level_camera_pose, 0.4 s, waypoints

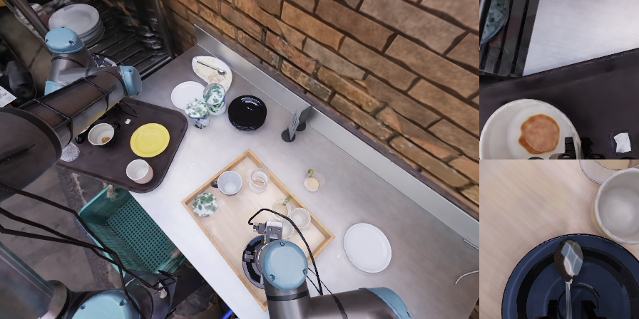R 77 717 -10, 0 100 0, 99 0 -14, 24. L -483 703 526, -13 99 8, 85 15 -50, 8. Camera 766, 0 92 40, 100 0 0
R519679247500600500599500486024 L379676382487599508585515450008

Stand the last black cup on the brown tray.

R519681247500600500599500486024 L379677382488599508585515450000
